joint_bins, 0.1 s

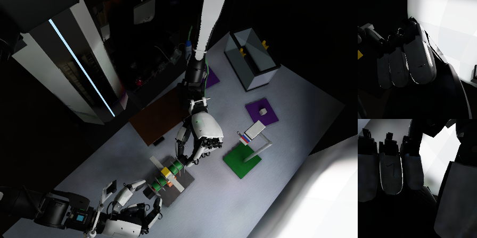R joints -36 -51 65 6 15 11, 459 -90 174, -3 100 5, -94 -4 34, 51, tips 39 105 69, 40 30 75, 23 74 8, 39 72 -5, 53 72 -17. L joints 50 -73 64 -19 -73 45, 449 50 172, 8 -99 -7, 89 4 46, 26, tips 30 -98 71, 31 -45 74, 19 -74 9, 32 -73 -5, 47 -73 -20. Camera 541 -50 857, -27 23 -93, 65 76 0

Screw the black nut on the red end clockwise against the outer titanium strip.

115 126 126 141 160 110 157 128 128 128 128 128 128 128 128 128 128 128 128 128 128 128 128 128 128 128 128 128 33 128 128 128 128 128 128 128 128 128 128 128 128 128 128 128
